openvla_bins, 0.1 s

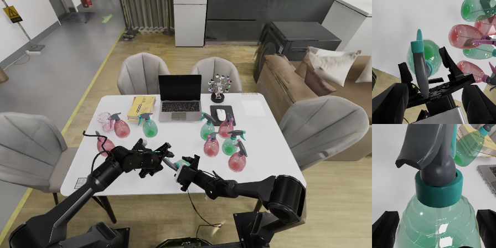R -22 201 802, -61 -17 77, 39 -91 11, 71. L -82 147 685, 46 21 86, 65 -75 -16, 51. Camera 864, 0 -66 -75

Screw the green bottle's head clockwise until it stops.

128 127 128 127 129 128 131 128 128 128 128 128 129 144
